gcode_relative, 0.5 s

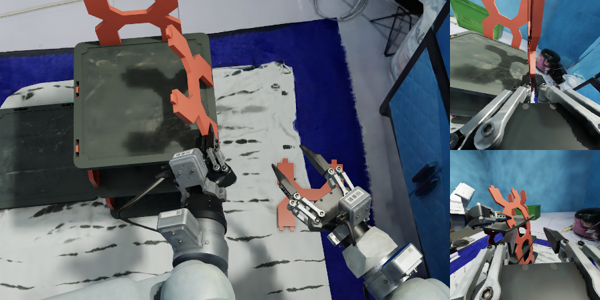R 408 -60 360, 86 50 0, 50 -86 -9, 57. L 476 64 364, 95 -13 -29, -1 -92 38, 6. Camera 109 79 1188, 37 -4 -93, -12 -99 0

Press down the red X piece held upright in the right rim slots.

T1 G91 G1 X0.0 Y0.0 Z0.0 A0.0 B0.0 C0.0 S57.9
T2 G91 G1 X3.3 Y1.0 Z-1.6 A0.0 B0.0 C0.0 S0.0
